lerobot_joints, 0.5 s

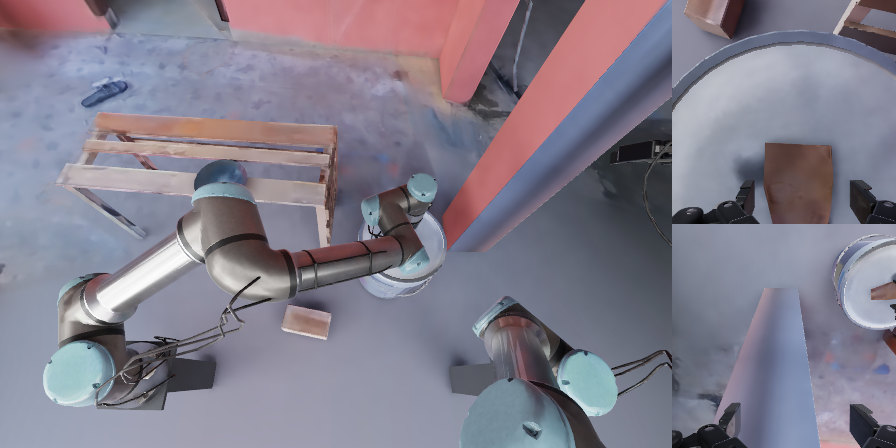R joints 45 -127 110 -96 -71 -41, 377 -565 871, 50 -3 -87, 1 100 -2, 88. L joints 22 -27 51 -114 -90 13, 437 -221 365, 0 0 -100, 99 17 0, 79. Camera 2 -10 1339, 44 1 -90, 2 -100 0
{"right_j1.pos": 44.7, "right_j2.pos": -127.0, "right_j3.pos": 109.6, "right_j4.pos": -96.0, "right_j5.pos": -70.5, "right_j6.pos": -40.8, "right_grip.pos": 100, "left_j1.pos": 22.2, "left_j2.pos": -26.7, "left_j3.pos": 51.4, "left_j4.pos": -114.5, "left_j5.pos": -90.1, "left_j6.pos": 12.6, "left_grip.pos": 90}

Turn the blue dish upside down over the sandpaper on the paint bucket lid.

{"right_j1.pos": 44.7, "right_j2.pos": -127.0, "right_j3.pos": 109.6, "right_j4.pos": -96.0, "right_j5.pos": -70.5, "right_j6.pos": -40.8, "right_grip.pos": 100, "left_j1.pos": 23.5, "left_j2.pos": -37.2, "left_j3.pos": 62.5, "left_j4.pos": -109.8, "left_j5.pos": -82.5, "left_j6.pos": 2.2, "left_grip.pos": 90}
